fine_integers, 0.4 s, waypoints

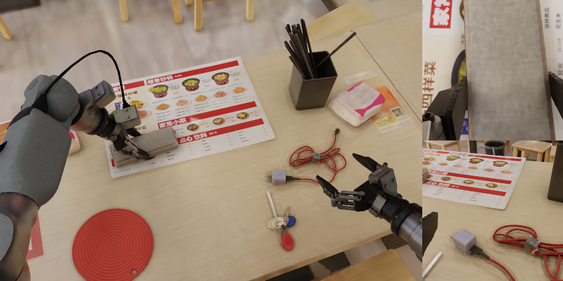R 416 -341 146, 92 23 -30, 24 -97 -1, 100. L 678 23 17, 2 -48 -88, -100 -3 0, 58. Camera 62 59 959, 51 -18 -84, -33 -94 0
41623,-34148,14581,-24023,-2857,-17574,10040,67819,2257,1683,19753,-19098,5084,5850

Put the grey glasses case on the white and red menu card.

41623,-34148,14582,-24023,-2857,-17574,10040,67869,2190,1797,19753,-19098,5084,8754
